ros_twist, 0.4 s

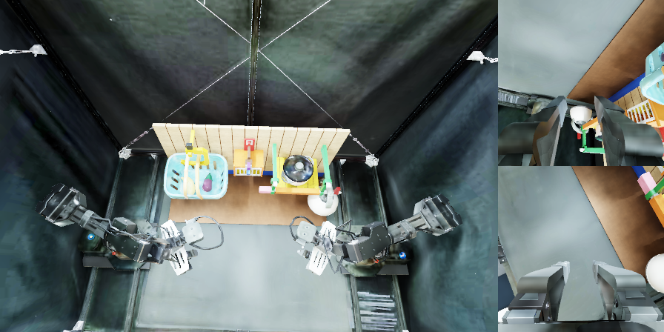R -43 -177 302, 21 45 -87, 90 -43 0, 29. L -51 165 312, 23 -47 -85, 89 45 0, 30. Camera -216 12 1228, 44 -1 -90, 2 -100 2

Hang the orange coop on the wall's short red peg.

right_twist: {linear: {x: 0.000, y: 0.000, z: 0.000}, angular: {x: 0.00, y: 0.00, z: 0.00}}
right_gripper: {position: 0.030}
left_twist: {linear: {x: 0.001, y: 0.000, z: 0.001}, angular: {x: 0.00, y: 0.00, z: -0.01}}
left_gripper: {position: 0.030}
